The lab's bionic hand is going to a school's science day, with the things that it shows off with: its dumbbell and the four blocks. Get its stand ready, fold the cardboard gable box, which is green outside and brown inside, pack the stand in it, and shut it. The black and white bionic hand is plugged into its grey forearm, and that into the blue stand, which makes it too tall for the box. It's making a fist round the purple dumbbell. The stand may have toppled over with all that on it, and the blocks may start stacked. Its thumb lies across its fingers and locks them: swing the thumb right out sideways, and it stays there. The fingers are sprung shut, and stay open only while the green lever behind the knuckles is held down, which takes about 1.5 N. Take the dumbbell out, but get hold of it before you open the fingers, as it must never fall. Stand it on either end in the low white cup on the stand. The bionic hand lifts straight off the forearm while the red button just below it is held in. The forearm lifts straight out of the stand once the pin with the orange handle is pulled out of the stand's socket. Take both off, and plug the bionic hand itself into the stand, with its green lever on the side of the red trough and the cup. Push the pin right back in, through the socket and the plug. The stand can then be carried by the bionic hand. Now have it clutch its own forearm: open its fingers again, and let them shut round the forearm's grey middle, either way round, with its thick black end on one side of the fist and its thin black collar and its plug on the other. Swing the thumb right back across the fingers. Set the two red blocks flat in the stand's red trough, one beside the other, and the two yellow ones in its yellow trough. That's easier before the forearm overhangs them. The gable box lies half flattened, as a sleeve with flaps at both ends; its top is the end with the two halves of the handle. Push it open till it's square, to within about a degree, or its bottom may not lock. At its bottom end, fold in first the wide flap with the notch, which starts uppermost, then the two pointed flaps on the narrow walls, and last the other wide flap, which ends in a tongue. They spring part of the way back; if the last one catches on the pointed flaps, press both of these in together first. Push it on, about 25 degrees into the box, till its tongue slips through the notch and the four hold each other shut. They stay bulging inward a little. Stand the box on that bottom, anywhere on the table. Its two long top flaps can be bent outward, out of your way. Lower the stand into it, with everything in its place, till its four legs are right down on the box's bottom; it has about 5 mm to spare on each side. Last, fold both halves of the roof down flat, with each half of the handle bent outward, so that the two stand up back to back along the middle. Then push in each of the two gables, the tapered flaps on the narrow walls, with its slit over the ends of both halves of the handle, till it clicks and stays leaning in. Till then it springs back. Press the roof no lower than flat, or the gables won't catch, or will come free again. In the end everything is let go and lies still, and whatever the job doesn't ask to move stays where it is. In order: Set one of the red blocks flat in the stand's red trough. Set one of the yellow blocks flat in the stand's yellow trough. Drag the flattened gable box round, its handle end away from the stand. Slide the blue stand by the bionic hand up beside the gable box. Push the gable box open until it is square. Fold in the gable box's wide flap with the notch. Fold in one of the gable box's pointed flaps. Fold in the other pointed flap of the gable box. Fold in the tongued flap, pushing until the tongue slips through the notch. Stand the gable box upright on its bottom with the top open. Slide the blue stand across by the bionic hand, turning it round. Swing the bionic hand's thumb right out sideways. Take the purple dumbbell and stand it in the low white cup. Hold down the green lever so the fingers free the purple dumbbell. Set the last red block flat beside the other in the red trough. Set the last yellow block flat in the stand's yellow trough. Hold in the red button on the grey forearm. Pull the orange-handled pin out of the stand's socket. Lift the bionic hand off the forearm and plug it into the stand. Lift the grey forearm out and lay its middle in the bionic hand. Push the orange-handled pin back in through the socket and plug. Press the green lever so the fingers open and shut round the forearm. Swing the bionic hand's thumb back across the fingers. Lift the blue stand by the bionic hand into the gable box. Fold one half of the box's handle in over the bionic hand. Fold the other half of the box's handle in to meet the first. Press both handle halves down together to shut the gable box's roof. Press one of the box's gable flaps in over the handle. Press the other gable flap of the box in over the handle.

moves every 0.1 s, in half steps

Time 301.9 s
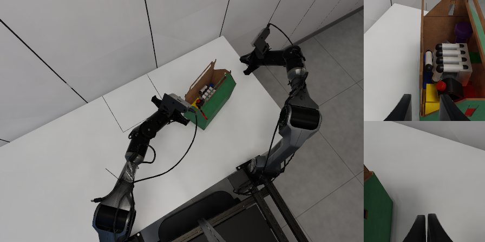C572 R563705389442569544559498581000 L501699337552550569579501439021

hold
hold
hold
hold
L508506518501502503500
L517510538502502504500
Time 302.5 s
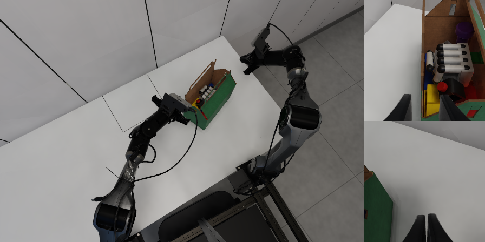C572 R563705389442569544559498581000 L501700339552550569579502439021

L526506550
L533500550
L543494544
L548492540
L534494525
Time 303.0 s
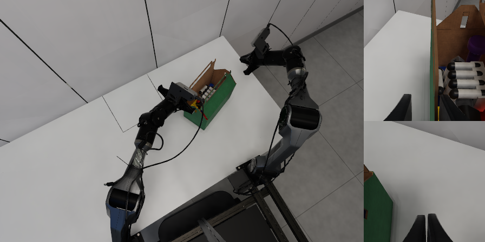C572 R563705389442569544559498581000 L506701350551549570580503440021

L521496508
L510496499
L506494497
L508492495
L508492495
